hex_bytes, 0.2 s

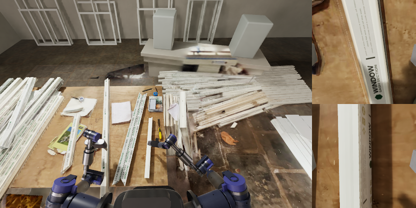R -26 1206 517, -34 85 40, 92 39 -4, 90. L -499 1176 454, 1 100 0, 100 -1 1, 90. Camera 1301, 0 76 65, 100 0 0

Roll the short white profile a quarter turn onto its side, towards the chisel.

82F7CB7857758037D100F800800800800800800012
